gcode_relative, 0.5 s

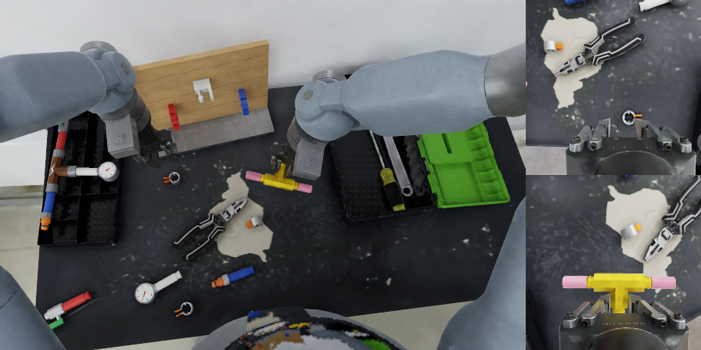R 415 -64 92, 2 20 -98, 28 94 20, 24. L 452 184 125, -9 -12 -99, -10 99 -11, 36. Camera 111 15 940, 34 -4 -94, -12 -99 0

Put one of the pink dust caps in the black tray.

T1 G91 G1 X0.0 Y0.0 Z0.0 A0.0 B0.0 C0.0 S0.0
T2 G91 G1 X-7.9 Y-41.2 Z3.0 A-6.3 B7.0 C17.9 S36.4
